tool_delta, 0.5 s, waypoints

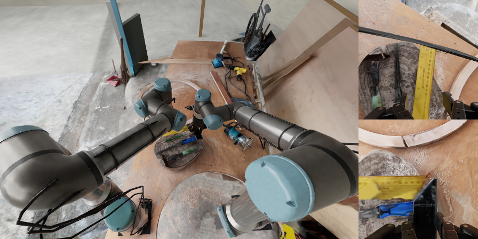R 104 776 523, 0 100 0, 97 0 25, 39. L -80 715 526, -1 100 0, -40 0 92, 61. Camera 920, -1 78 63, 100 1 0

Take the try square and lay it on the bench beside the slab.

R517477499500500482462 L500500500500500500499
